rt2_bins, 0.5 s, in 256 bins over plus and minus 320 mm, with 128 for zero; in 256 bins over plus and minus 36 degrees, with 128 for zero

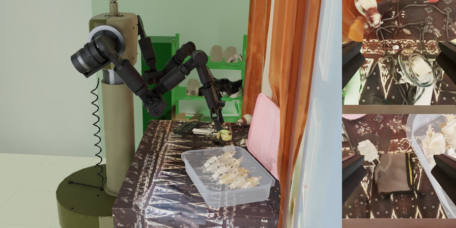R 570 -164 164, 33 -4 -94, -15 -99 -1, 73. L 582 200 167, 51 0 -86, 0 -100 0, 78. Base. Camera 494 -1929 864, -8 94 -34, 100 9 0

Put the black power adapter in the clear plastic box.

0 126 164 113 148 134 95 57 128 128 128 128 128 128 0 128 128 128
